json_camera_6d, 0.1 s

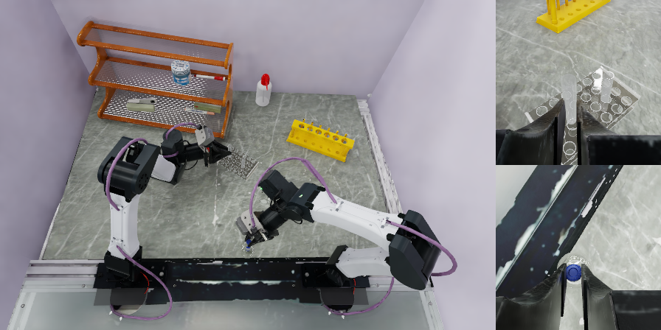R 3 219 850, -72 65 24, -54 -75 39, 14. L -68 -48 1034, 96 -21 20, 28 83 -47, 10. Camera 948, 6 -51 -86
{"right": {"position": [0.003, 0.219, 0.850], "rotation": [-0.432, -0.156, -0.888, -0.538, -0.746, 0.393], "gripper": 0.014}, "left": {"position": [-0.068, -0.048, 1.034], "rotation": [0.070, -0.510, -0.857, 0.284, 0.834, -0.473], "gripper": 0.010}}

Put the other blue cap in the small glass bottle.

{"right": {"position": [0.001, 0.219, 0.854], "rotation": [-0.446, -0.153, -0.882, -0.526, -0.753, 0.396], "gripper": 0.000}, "left": {"position": [-0.068, -0.046, 1.034], "rotation": [0.069, -0.520, -0.852, 0.283, 0.829, -0.483], "gripper": 0.000}}
